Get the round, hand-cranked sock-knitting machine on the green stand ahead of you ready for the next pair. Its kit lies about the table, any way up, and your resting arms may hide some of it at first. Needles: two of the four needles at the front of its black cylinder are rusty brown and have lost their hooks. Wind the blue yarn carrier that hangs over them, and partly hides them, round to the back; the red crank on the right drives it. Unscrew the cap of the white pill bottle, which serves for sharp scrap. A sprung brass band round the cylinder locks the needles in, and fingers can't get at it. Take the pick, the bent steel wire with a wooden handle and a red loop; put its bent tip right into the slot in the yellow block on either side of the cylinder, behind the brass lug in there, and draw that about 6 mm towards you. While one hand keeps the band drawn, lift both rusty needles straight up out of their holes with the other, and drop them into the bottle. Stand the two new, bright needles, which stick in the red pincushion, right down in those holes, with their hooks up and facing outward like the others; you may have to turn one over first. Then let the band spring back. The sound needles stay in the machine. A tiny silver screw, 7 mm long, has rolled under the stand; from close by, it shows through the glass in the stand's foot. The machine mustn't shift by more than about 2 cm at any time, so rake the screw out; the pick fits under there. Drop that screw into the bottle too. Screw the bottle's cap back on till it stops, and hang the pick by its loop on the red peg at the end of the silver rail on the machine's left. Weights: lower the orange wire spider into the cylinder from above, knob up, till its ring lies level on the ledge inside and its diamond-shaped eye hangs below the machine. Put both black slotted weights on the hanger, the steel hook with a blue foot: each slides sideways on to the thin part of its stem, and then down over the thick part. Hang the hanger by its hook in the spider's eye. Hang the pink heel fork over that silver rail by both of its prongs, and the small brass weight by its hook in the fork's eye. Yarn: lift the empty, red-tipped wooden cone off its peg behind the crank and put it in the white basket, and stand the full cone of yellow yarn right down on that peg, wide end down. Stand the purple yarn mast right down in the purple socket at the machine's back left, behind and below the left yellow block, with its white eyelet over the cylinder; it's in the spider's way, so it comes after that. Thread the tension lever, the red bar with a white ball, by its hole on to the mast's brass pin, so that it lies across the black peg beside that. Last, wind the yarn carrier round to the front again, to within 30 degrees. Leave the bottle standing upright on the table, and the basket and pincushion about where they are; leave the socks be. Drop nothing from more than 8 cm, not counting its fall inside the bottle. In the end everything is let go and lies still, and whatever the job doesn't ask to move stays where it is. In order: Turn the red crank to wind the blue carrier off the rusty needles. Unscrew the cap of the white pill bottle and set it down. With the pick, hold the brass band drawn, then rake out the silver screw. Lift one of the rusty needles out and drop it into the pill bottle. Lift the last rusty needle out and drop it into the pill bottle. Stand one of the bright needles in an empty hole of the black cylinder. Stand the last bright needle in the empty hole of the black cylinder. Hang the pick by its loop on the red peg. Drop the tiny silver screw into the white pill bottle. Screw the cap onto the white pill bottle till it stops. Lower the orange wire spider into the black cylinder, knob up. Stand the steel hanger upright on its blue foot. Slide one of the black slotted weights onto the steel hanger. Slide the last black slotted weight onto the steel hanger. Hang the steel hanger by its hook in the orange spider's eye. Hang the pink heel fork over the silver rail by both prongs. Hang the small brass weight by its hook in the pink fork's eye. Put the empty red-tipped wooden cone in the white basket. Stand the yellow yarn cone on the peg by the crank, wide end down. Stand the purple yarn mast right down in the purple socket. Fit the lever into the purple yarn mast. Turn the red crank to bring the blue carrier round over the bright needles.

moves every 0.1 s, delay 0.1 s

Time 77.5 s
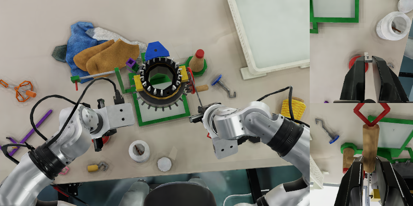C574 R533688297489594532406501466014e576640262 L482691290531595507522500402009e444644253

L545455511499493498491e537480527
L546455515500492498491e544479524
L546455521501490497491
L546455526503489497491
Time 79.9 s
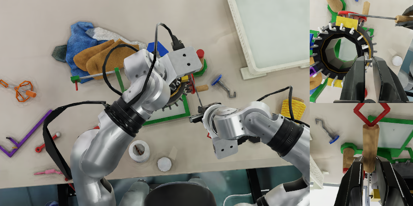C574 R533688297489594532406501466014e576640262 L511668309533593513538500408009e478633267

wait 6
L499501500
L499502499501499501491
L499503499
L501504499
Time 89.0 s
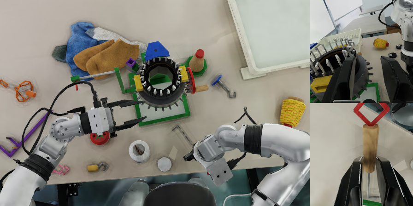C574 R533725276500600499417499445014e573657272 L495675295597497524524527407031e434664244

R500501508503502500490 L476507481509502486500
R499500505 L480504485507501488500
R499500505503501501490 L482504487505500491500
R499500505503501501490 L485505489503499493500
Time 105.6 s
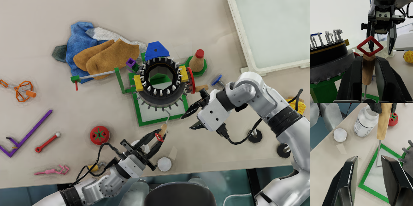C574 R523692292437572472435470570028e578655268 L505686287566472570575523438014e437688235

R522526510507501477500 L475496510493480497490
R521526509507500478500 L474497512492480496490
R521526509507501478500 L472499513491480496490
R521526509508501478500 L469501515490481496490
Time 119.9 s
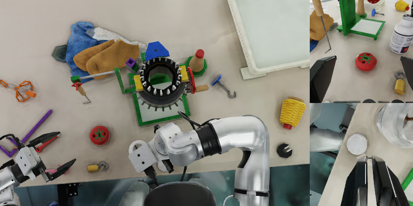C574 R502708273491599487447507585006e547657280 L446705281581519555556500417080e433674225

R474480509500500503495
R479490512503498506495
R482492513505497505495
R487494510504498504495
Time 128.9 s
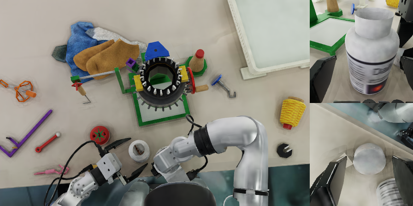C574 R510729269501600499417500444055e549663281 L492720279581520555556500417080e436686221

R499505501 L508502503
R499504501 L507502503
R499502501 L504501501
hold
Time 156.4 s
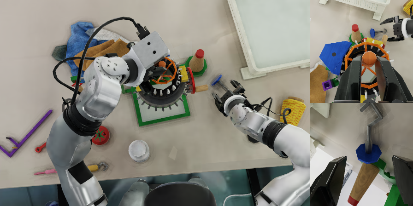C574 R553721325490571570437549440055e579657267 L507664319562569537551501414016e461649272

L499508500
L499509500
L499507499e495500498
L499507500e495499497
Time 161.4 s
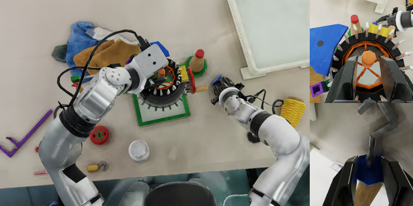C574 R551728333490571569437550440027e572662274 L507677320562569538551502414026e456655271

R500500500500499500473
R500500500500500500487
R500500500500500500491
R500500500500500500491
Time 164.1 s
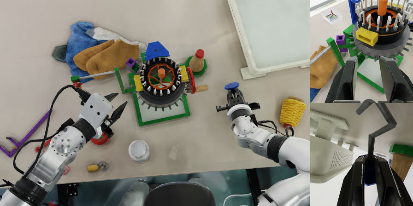C574 R559719323502553585405528484010e583662263 L481678304556535575576512436026e437649232

R501494498505511517491 L478519486504488493500
R500496500504514524491 L472523485504487499500
R500497501503515526491 L472524483503487502500
R499495502503515527491 L471526482502488504500
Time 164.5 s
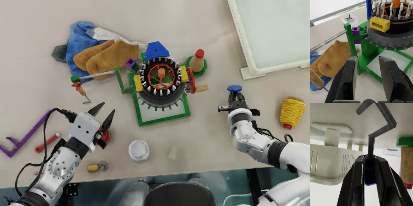C574 R560719322504552585400507500010e585664262 L473683299546526585585513450026e440642227

R499495502503515528491 L469528480501488508500
R499495502504515528491 L468530479500489509500
R499495502504517529491 L468530478500491512500
R499494502504517530491 L468532476498493514500
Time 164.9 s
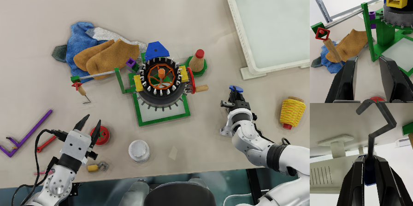C574 R560719322504553585405476519010e585667261 L463690294531526591590524462026e440644225

R498494502504515528491 L473528478499495513500
R499494502504517529491 L473527477498498515500
R499494502504519532491 L472528476498499517500
R499494502504515526491 L477524479497500514500
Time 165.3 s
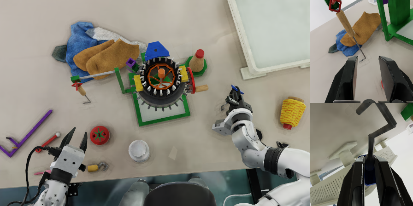C574 R560719321502554584425446537010e586671260 L453697287522530593585541467026e439645226

R500493503505516528491 L478524477496502515500
R499494503505519533491 L475526475496503518500
R499494502504515525490 L481522479496502514500
R500491504505516526490 L481522478495504514500
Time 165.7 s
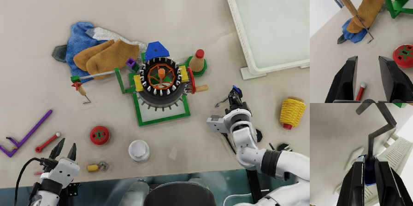C574 R559720321501554584455425549011e586675258 L446703282519534592574556464026e438647226

R500491504505518531490 L478523475494505516500
R501494502505522538490 L474526471492508520500
R501489504506523540490e498527485 L474526470492509520500
R501488505506524540490e495530484 L474526469491510519500
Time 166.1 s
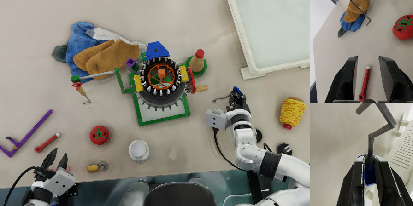C574 R558722321500555584501416555010e586682255 L440709276520541589558569456026e437649227

R503486506507524539490 L475526468490511519500
R505484507507525538490 L475525467489511519500
R507487505506525537490 L475524467488511519500
R508489503505525537490 L476524467487510519500
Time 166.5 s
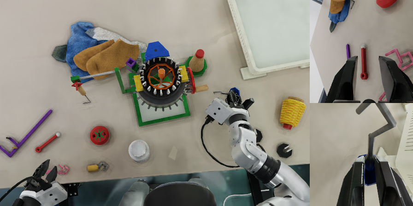C574 R557720322498553585555429545011e581694249 L433715268523552583535575444026e436651228

R509492501505525537490 L476523467486510519500
R512493499507521528490 L483517474489506513500
R514494496508516519490 L490511481492503506500
R513496493509513513490 L495507485494500502500
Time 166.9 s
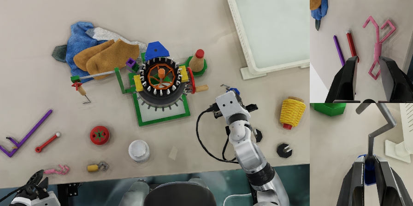C574 R559720321501550587586456524011e574703245 L428720263522561576518574435026e435652228

R509496493509512513490 L496506486495499501500
R507497492509512513490 L496505486495498501500
R507497492510512513490 L496505486495498501500
R506498491510511513490 L497504490496499501500
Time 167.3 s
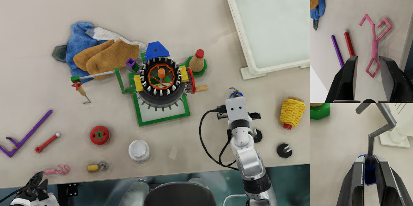C574 R561721319507544590595470507011e570708238 L428721261522563575518573434026e435652228

R506497492510511513490 L498502494
R506497492509510512490 L498501497
R505498493507509510490 L498500498
R504499493506508508490
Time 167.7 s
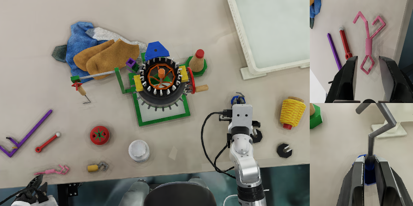C574 R564722317513537592599486492011e564711232 L427721260521564574518572432026e435652228

R502500493506507508490
R503501492506507509490
R502500493505507509490
R501499495503504505490
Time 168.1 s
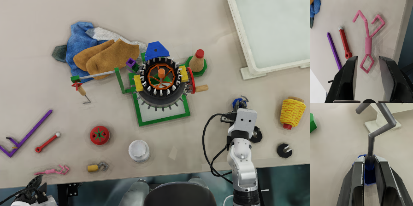C574 R565723315518534592598497482011e561712229 L427721260521564574518571432026e435652228

R499497497502501502490
R499498497
R498498497
R498498497
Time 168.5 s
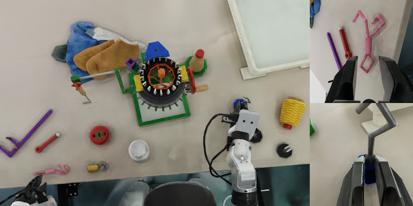C574 R566723315519533592598499480011e560712228 L427721260521564574518571432026e435652228

R498498498
R497497499
R497498499
R498499499
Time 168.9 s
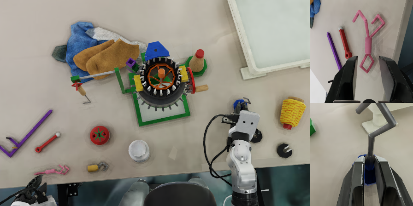C574 R565722314518533593598500481011e560712228 L427721260521564574518571432026e435652228

hold
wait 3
R500504500
R500507501
R501509501
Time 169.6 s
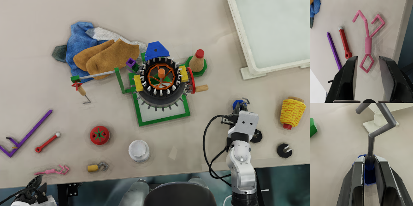C574 R565723314518533593598500481011e560712228 L427721260521564574518571432026e435652228

R501509501
R501507501
R501507501
R500508501
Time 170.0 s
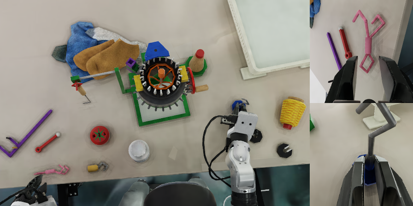C574 R565726314518533593598500481011e560712227 L427721260521564574518571432026e435652228

R500507500
R500507500
R500507500
R500505500
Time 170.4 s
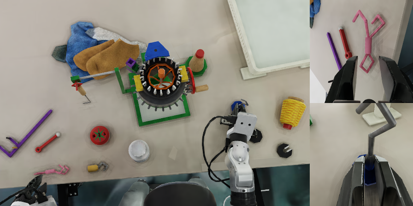C574 R565728314518533593598500481011e559712227 L427721260521564574518571432026e435652228

R500503500
R500503500
R500503499
R500503499
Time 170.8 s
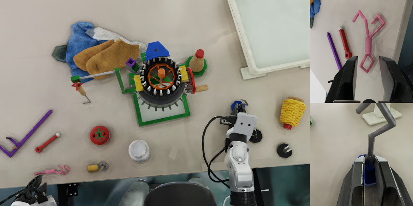C574 R565728315518532593598500481011e559712227 L427721260521564574518571432026e435652228

R499503499
R500503499
R500503499
R500503499
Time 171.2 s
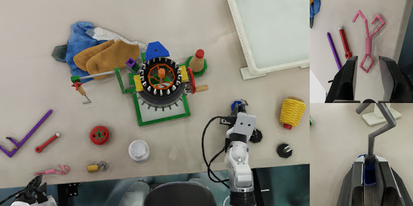C574 R565728315518532593598500481011e559712227 L427721260521564574518571432026e435652228

R500500500500500500490
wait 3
R500500500500500500540
R500500500500500500540
R500498501501500500536
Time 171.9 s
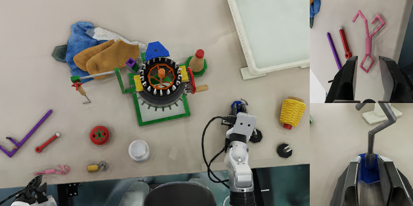C574 R565729314518533593598500481039e559712227 L427721260521564574518571432026e435652228

R500497501501500500517
R497493489501500500505
R494489477
R499485468499495500500
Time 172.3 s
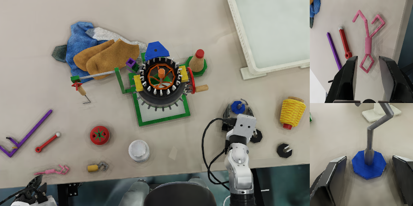C574 R565728310518534592598500481055e560711223 L427721260521564574518571432026e435652228

R505481467497489500500
R505485479498491500500
R508488480497489501500
R513492476495486501500
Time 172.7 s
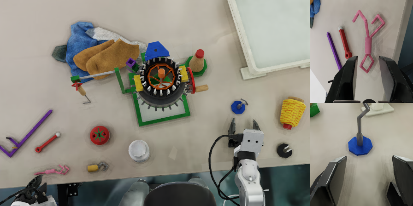C574 R567724301508537593600498492055e565706213 L427721260521564574518571432026e435652228

R518495471494484501500
R516496475495486502500
R515495480497489501500
R511496489499494500500
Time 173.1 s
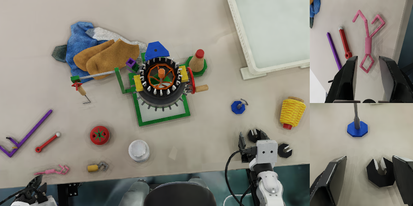C574 R572724291490545589599499511055e572700206 L427721260521564574518571432026e435652228

R510498491499495500500
R510500491499495500500
R511502489498496500500
R510501491499497500500
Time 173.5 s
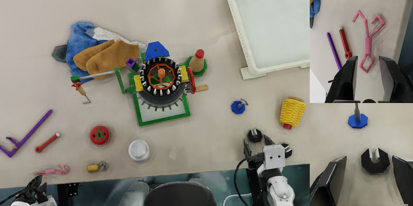C574 R574724288484546587598500518055e574696204 L427721260521564574518571432026e435652228

R510500492499497499500
R510500493499497499500
R510500493499498499500
R510500492499498499500
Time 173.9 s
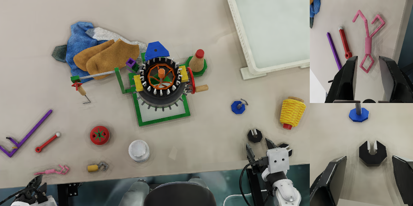C574 R575725285479548585597500523055e575694203 L427721260521564574518571432026e435652228

R509500494
R508499497
R507498499
R507498499
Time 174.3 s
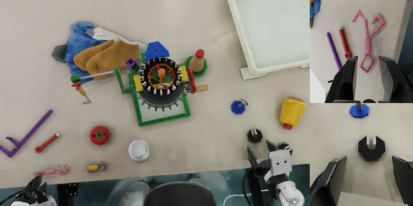C574 R576725284478548585597501525055e575693202 L427721260521564574518571432026e435652228

R507498499
R505499499
R502499499
hold
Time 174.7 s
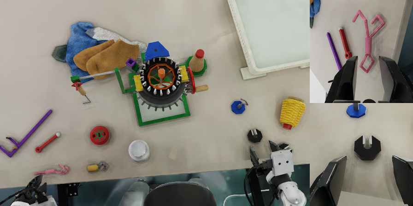C574 R577725284479548585597499524055e575693202 L427721260521564574518571432026e435652228

hold
hold
hold
R498504507
R496508512
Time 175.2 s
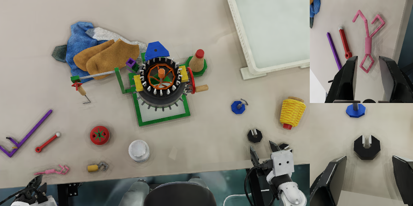C574 R577725284479548585597500524055e575694203 L427721260521564573518571432026e435652228

R496510510
R498511507
R498510507
R498509508
